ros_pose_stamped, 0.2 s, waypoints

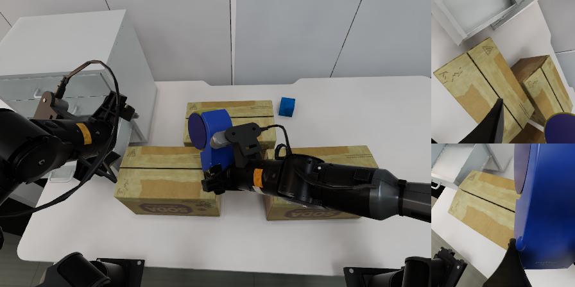R 211 40 238, 40 57 -72, 47 -80 -37, 58. L 242 228 338, 60 -5 -80, 68 -48 55, 83. Camera -11 9 705, 53 8 -84, 3 -100 -8
right_pose: {position: {x: 0.2108, y: 0.0401, z: 0.2380}, orientation: {x: -0.908, y: -0.180, z: -0.274, w: 0.260}}
right_gripper: {position: 0.0579}
left_pose: {position: {x: 0.2418, y: 0.2276, z: 0.3378}, orientation: {x: 0.819, y: 0.476, z: 0.262, w: 0.183}}
left_gripper: {position: 0.0827}

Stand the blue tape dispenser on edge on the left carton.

right_pose: {position: {x: 0.2069, y: 0.1085, z: 0.2160}, orientation: {x: -0.922, y: -0.224, z: -0.285, w: 0.133}}
right_gripper: {position: 0.0175}
left_pose: {position: {x: 0.2307, y: 0.2670, z: 0.3330}, orientation: {x: 0.807, y: 0.508, z: 0.278, w: 0.115}}
left_gripper: {position: 0.0823}
